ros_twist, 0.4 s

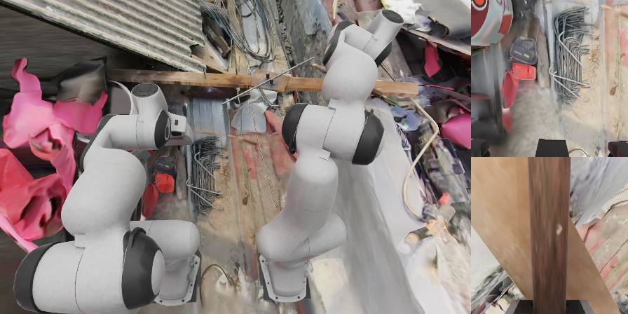R 590 -473 487, 15 8 -99, -75 66 -6, 20. L 334 214 418, 0 1 -100, 0 -100 -1, 78. Camera -192 -11 1216, 51 -2 -86, -3 -100 1

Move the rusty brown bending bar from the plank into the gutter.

right_twist: {linear: {x: -0.003, y: -0.001, z: 0.003}, angular: {x: 0.02, y: 0.02, z: -0.01}}
right_gripper: {position: 0.000}
left_twist: {linear: {x: 0.000, y: 0.000, z: 0.000}, angular: {x: 0.00, y: 0.00, z: 0.00}}
left_gripper: {position: 0.078}
